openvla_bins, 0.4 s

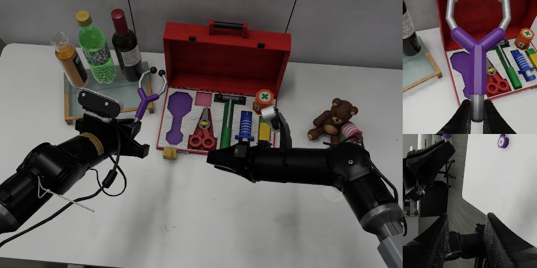R 28 45 709, -89 -5 46, 42 32 85, 30. L -131 -16 770, 40 -30 87, 89 35 -29, 10. Camera 954, 0 -42 -91

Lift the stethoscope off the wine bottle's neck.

128 128 128 128 129 129 76 175 171 112 121 161 160 0
